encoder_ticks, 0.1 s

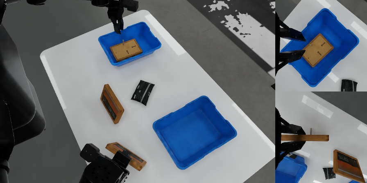R joints -55 -94 113 -137 27 25 21, 236 -287 99, 29 25 -92, 82 43 37, 21. L joints -60 43 -66 -72 2 64 -62, 537 341 135, 6 -6 -100, -76 -65 0, 30. Camera 203 -455 934, 24 43 -87, 87 -50 -1
1424,976,3328,491,2352,2333,2291,21,1371,2533,1295,1228,2073,2776,1347,30

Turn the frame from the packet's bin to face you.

1413,970,3308,509,2374,2268,2330,0,1371,2533,1295,1228,2073,2776,1347,31
